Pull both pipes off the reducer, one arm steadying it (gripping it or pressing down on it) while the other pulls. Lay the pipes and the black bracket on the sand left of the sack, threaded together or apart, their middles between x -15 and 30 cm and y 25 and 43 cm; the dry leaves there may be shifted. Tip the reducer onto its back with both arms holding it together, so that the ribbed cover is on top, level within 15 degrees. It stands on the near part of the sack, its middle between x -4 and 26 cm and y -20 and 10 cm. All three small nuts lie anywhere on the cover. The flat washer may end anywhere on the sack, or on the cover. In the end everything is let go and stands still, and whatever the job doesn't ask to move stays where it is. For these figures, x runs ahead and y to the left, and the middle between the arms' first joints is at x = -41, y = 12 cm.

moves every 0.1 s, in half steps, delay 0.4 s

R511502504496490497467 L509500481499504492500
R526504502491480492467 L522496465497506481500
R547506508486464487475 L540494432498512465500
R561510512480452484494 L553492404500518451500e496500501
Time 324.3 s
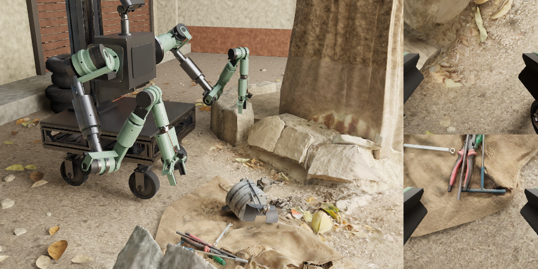C520 R481671585526596490465500406077e416652589 L561669796500600500465500406077e525644827

R565512513480450486506 L556494390501522445500e496500499
R566512515480448488500e476488465 L556494388503522446500
R568510516478446488500e484484461 L552496385509524447500
R567512514479446490500 L550496385511524445500
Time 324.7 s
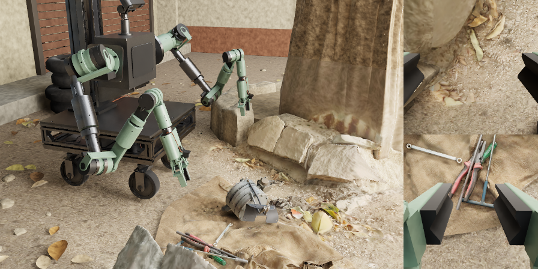C520 R490672587536593489490492401040e413652588 L568669782523597498457509410076e524645825

R570512516481446493500 L544500386515526448500
R570510516483446495500 L536502382519530450500
R572510517484444497500 L530506385522532453500
R572510517486444500500 L526506387524534455500
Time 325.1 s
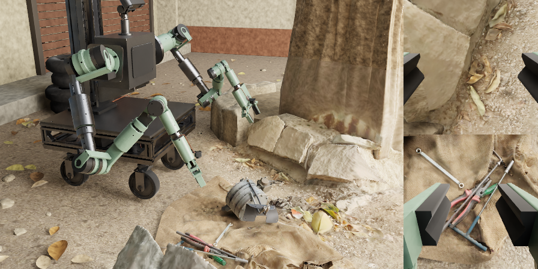C520 R505676591547588493530477407041e410650582 L579669757559580496450533420076e523645822

R572512517489444502500 L515512389525536460500
R574510519491444503500 L507516390525538464500
R576508519495444503500 L500520394526542468500
R576508519497444504500 L493522397527546470500
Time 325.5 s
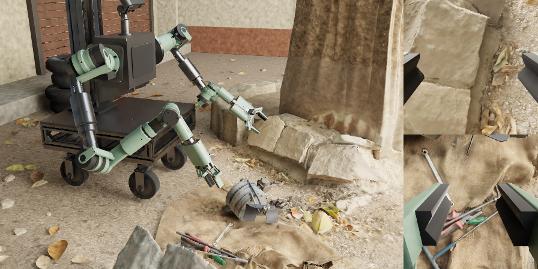C520 R520680595549587503565466432041e416646577 L585671733582557491450563440076e524643815

R576506519499444504500 L485526400525548474500
R574508517501446504500 L482528406524548476500
R564506515506454503500 L477532409522550479500
R555506513506460503500 L473534412521552481500
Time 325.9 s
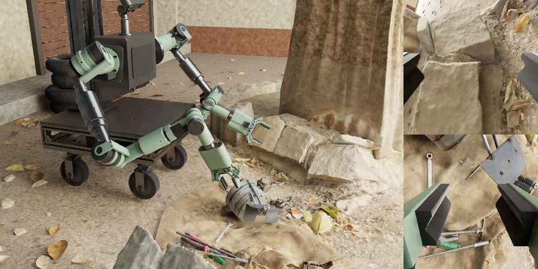C520 R535683600540589520589467469041e432638574 L585676709588539472454584471076e527641809

R539502509504474503500 L468536415521554483500
R526498504502486500500 L464536417519554485500
R514496500500492498500 L465536421517554487500
R507498497 L463536421515556486500
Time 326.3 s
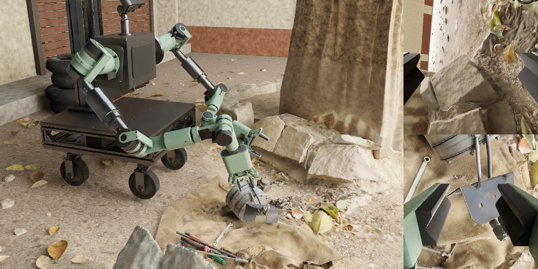C520 R549686604527590535595470505041e449629577 L579684689578532447463593503076e532636807

R503498496 L467532433512550490500
R501498496 L471528444510542492500
R503498496 L482516462505528493500
R503498496 L492510478503518494500
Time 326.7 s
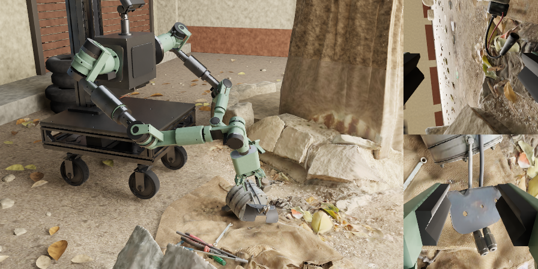C520 R552686605524589538595470511041e456625580 L570692671554533423480594527077e537630805

L496504489502510498500
hold
hold
hold
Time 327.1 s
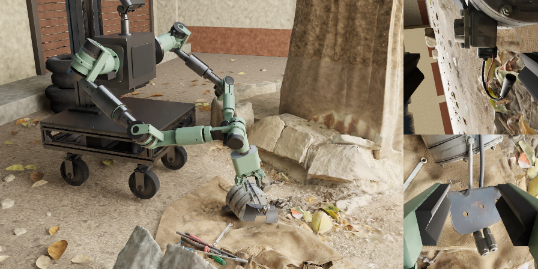C520 R552686605524589538595470511041e456625580 L566697662537535414492594534077e540626802

hold
L510508488498500500500
L517516472496498501500
L521522459496498499500
L521524449494500499500
R505516509 L521522449
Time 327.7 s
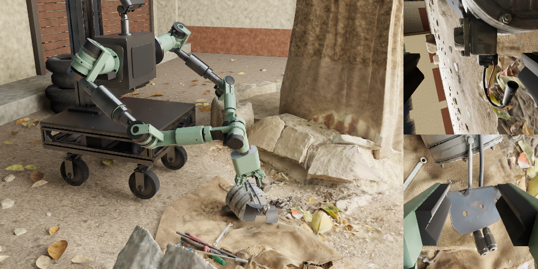C520 R552686605524589538595470511041e456624580 L567698661536535413493594534077e538626799

R511530516 L511516447
R519552530 L507510459
R525570541498500502500 L509508471
R522566538 L503504484502502500461
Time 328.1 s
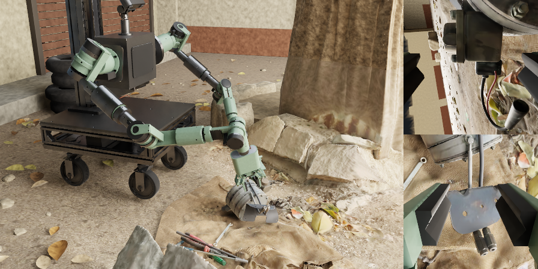C520 R553686605524589538595470511041e456625581 L571703652537531413491595530077e533627787

R519554532 L501500496502500498461
R514550523 L500500500500500500469
R513546518 L500500500498500502481
R510536512e517496529 L502498500500500500481
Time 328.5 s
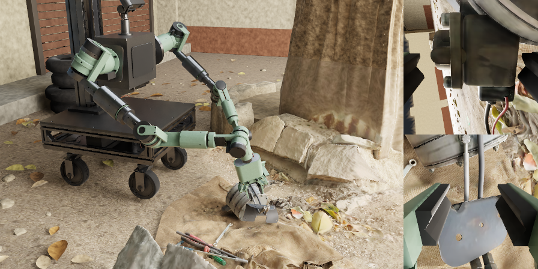C520 R557699613523590537595471511041e459627587 L573704645536532412492595531068e527627777

R507526507e516496525 L502500500500500500480
R503512505500500502460
R502502502500500502460
R502498502500498500470
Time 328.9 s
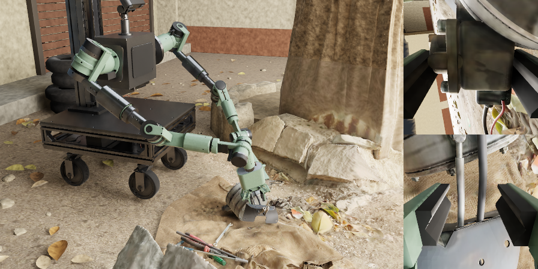C520 R560709616523590537595471511041e463627593 L572705645536532412493595532058e527626776

R500500502500498500481
R498502502500498500493
R498502500500500500494
R500500500500500500494
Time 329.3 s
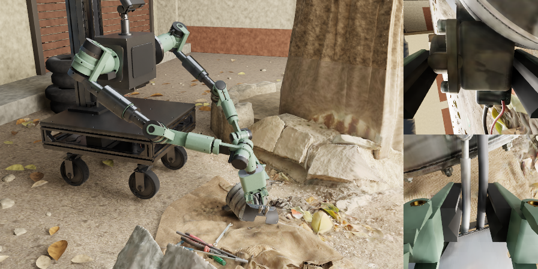C520 R562710616524590537595471511008e464626596 L572705645536532412493595532058e527626776

R498500500500498500494
R500492498
R501486494
R499482494
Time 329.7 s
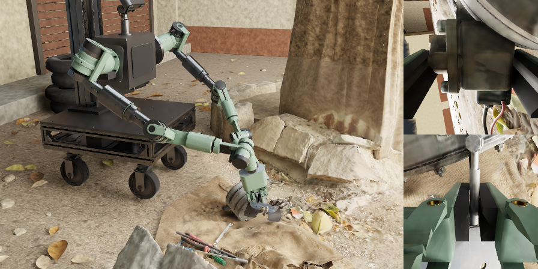C520 R562710616524590537595471511007e465626596 L572705645536532412493595531058e527626776

R499478494
R496466485
R496454479
R495464483
R496474487
R499486494
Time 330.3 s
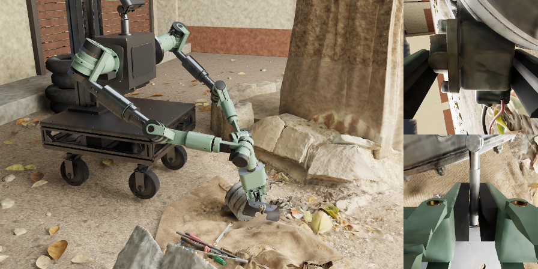C520 R560706615522590537595472513007e464625594 L572705645536532412491595531058e527626776

R502496498
hold
hold
hold
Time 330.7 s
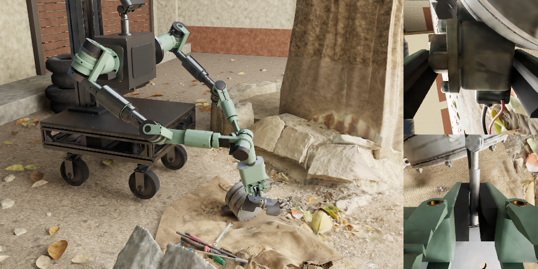C520 R558700612522590537595472513007e463625591 L572705645536532412491595531058e527626776

R493480505502504500494 L500500500500500498518
R486464508502504502494 L500500502500500498518
R474442512503504507494 L495494519500500500517
R464420518505506507494 L486488534500500502507
R460418530505506507494 L479476565
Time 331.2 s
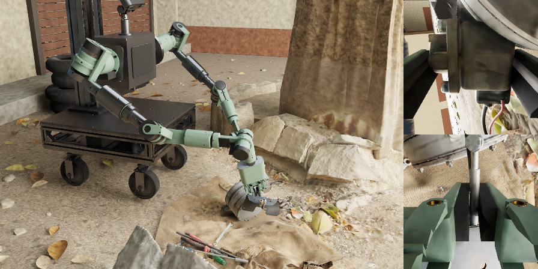C520 R558698613522590537595472512007e462625590 L572705645536532412493595531058e528626777

R459422540507506509494 L472468595
R459428564505514509494 L501448600501490504500
R459434584503522509494 L538428598501482506500
R461452607503524507494e500534559 L559416593501478508500
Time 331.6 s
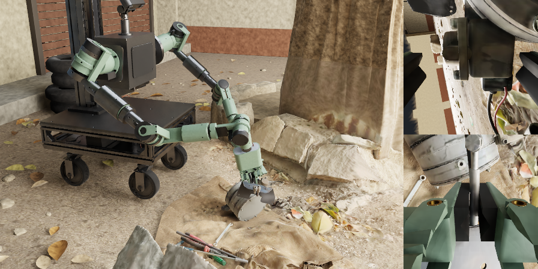C520 R552683617519590539597476507007e460626588 L569701652535531412495595532074e533626789

R465466620503526509494e505538578 L574408590501476506500
R478482630505526509494 L576406586501476508500
R491490636505524505494 L576406586501476506500
R509504634506516501494 L572412579501478504500
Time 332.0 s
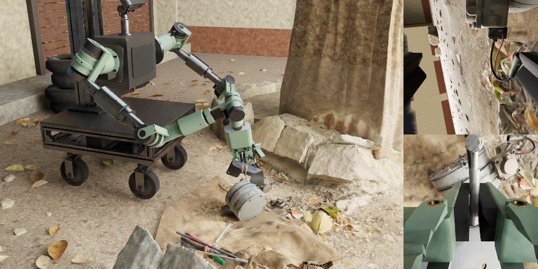C520 R544668634520590538598482491007e460629593 L575687673544534417489594532074e543623812

R526516632506508499494 L563420570502482502500
R534522620506506499494 L553436558500484502500
R536524610504506499494 L541448546500488502500
R531522589504506499494 L527464531502492500500
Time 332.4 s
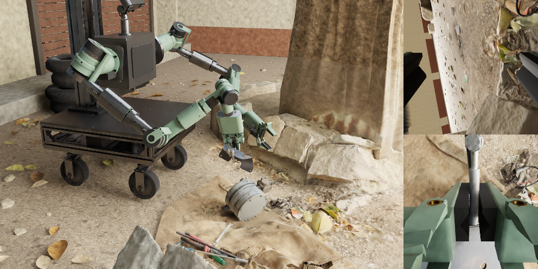C520 R541666662522590538596488473007e462634611 L590668691556537426480593530074e551611826

R524516573 L515476519
R516510549502502498494 L507490509
R511506530
R506502513
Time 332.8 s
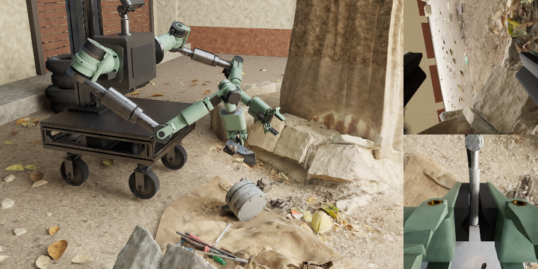C520 R548672686525588540594488469007e464634625 L600656701563537431476593529074e555602833

R501500504
hold
hold
R500502510502500500494e500500502
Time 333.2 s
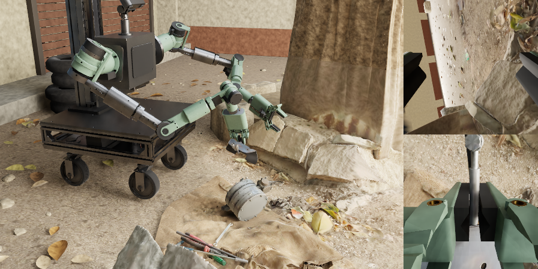C520 R550674692526588540594487468007e465634631 L601655702563537432476593529074e555600834

R499510540506494499494e501500504
R494524580509488497494e500500510
R487534609513486498494e502500514
R480544628516484499494e501500518
R479554632518486499494e501500520
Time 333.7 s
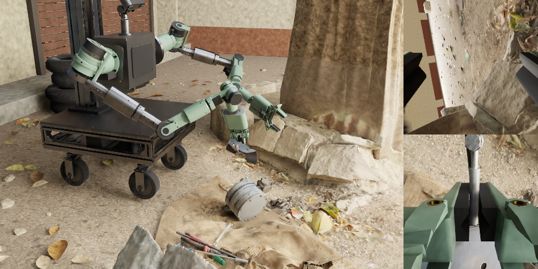C520 R550674696525587543594488469007e465634632 L601655702563538432476593529074e555600834

R480562626518492499494e501500520
R485568611516498499494e503498521
R497572589514504498494e503498521
R514574561513510498494e503496519
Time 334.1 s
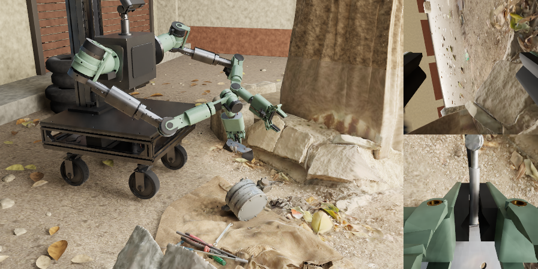C520 R547684722521581555597490478006e466633635 L601655702563538432476593529074e555600834

R533568534509516495494e503496517
R547560510507520493494e504496515
R555548489504520490494e502496511
R557536477502520490494e503496509
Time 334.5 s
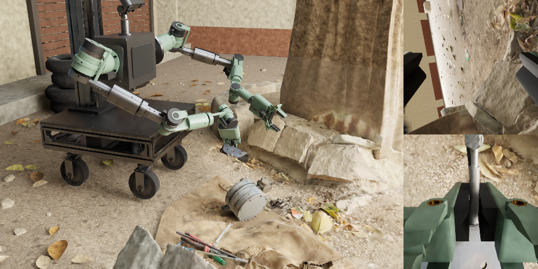C520 R547699742524573563596491475007e466633639 L601655702563538432476593529074e555600834

R546522480501516492494e503496509
R527512486501508496494e501498506
R511502496e502498502
hold
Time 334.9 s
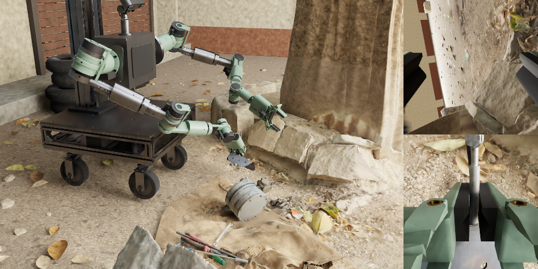C520 R558710741538569561590486460007e467632642 L601655702563538432476593529074e555600834

hold
hold
hold
R496506499498500500494
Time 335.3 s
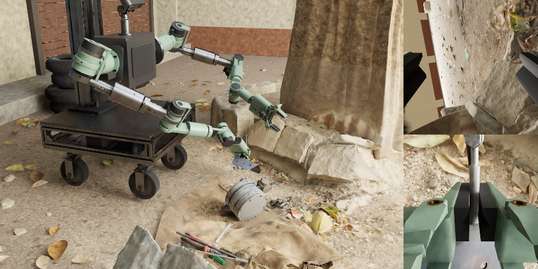C520 R562711739542568560589484457006e467632643 L601655702563538432476593529074e555600834

R490512500496498499494
R487516502496496499494
R487516504496496501494e484510520
R491510503e484512520
R492512501498496500494
R489514502496496499494
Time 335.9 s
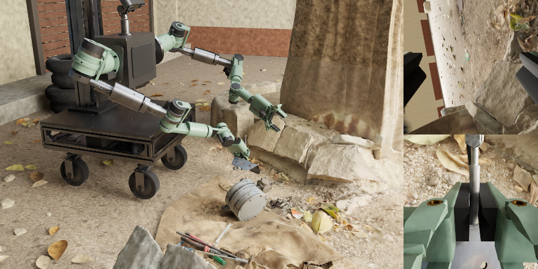C520 R560713739541569559589483458006e466632644 L601655702563538432476593529074e555600834

R487516502496496501494
R487516502496496501494
R487514502496496501494
R489514502e489506514
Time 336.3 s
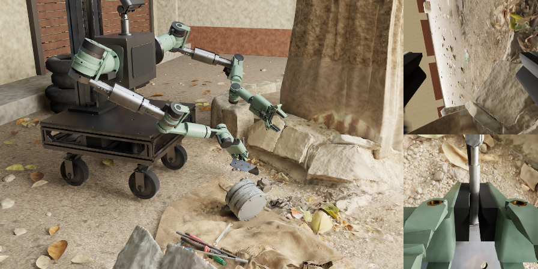C520 R558716740540571558590482461006e465633647 L601655702563538432476593529074e555600834

R489514502498496500494e487508516
R486516502496496501494
R487516502496496501494
R487516502496496501494
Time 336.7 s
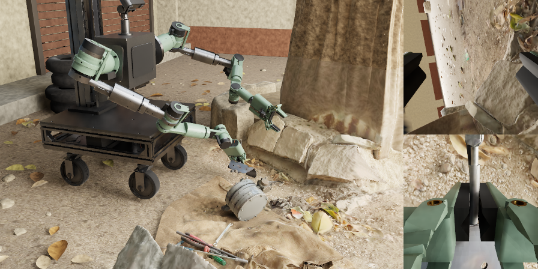C520 R556718740537573558592481465006e464634648 L601655702563538432476593529074e555600834

R487514502496496501494
R489514502
R489514502496496499494
R487514502
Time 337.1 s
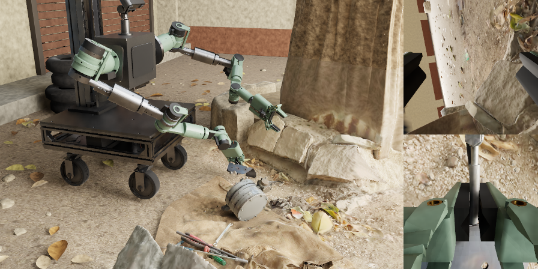C520 R553722740535575557593481468006e462634651 L601655702563538432476593529074e555600834

R489514502496496501494
R494510501
hold
hold
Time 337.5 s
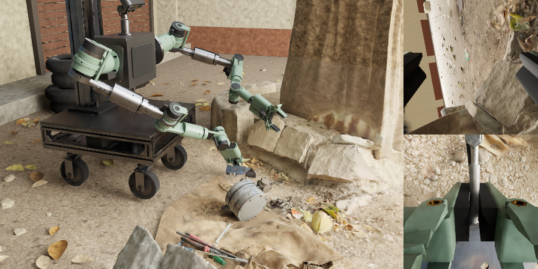C520 R551724741534576556594480471006e462634653 L601655702563538432476593529074e555600834

hold
R500500500500500500538
R500500500500500500538
R498500500500500500532
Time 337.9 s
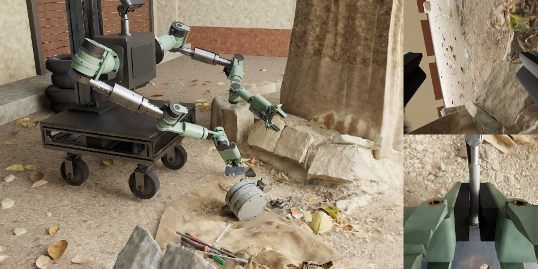C520 R550726741532577555594480473006e462634654 L601655702563538432476593529074e555600834

R500500500500500500513
hold
hold
hold
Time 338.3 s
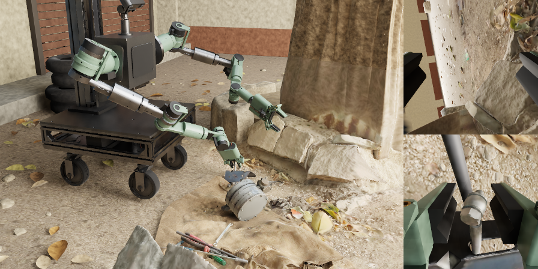C520 R550725742533576556594480473042e462634654 L601655702563538432476593529074e555600834

hold
R499480494
R500460488
R502434476
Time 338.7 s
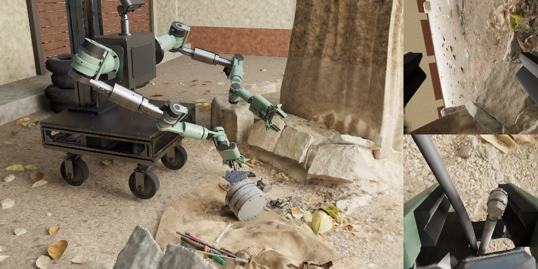C520 R550726741532577555594480473042e463634652 L601655702563538432476593529074e555600834

R502414464
R490430439505518505500
R479450423510536512500e467538407
R466480403511548516500e440556415
R458502391515560521500
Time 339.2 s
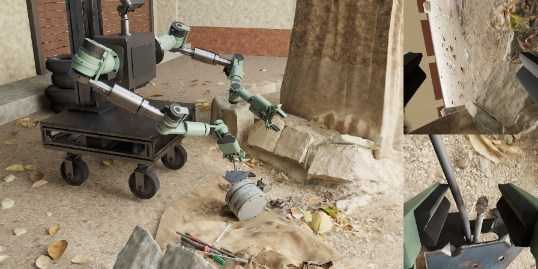C520 R550712738532576556594481472042e463636639 L601655702563538432476593529074e555600834

R451502394517560521500 L488510488498500498500
R450506392516560523500 L475520478497502495500
R451504394516560523500 L451540457497506493500
R451506394516560523500 L431558439497510491500
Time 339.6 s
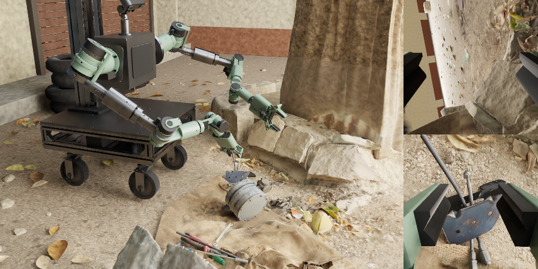C520 R543704720542576550579496439042e455643622 L601655702563538432476593529074e555602833

R453514395516560523500 L426570433497514491500
R459516398516560523500 L427572429497516491500
R464528390507562517500 L435578430501518496500
R467538387494564513500 L439582431502522500500
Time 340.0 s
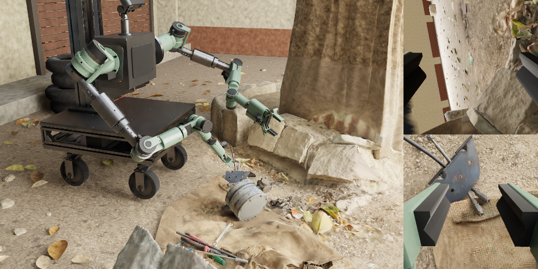C520 R533704697550578538541518411042e438653612 L591662693561532428482595527074e552610827

R475550386488562512500 L445584432502524502500
R480556395486558512500 L452586437502524502500
R490530441491532507500e496502511 L472550465502514500500e482520473
R493522460493522503500 L478536472502512500500
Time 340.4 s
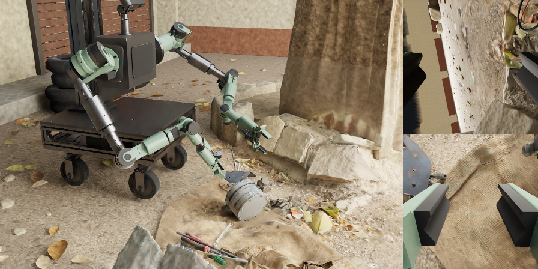C520 R525710673553583517491525404042e424659612 L578678678552530420489595528074e545621817

R497518471496516501500e505498495 L489524482502508502500e493508485
R494522462495520505500 L484532477502510500500
R497516471495516503500e511498498 L487524482500506502500e491506480
R499510480498510502500 L492516488502506498500
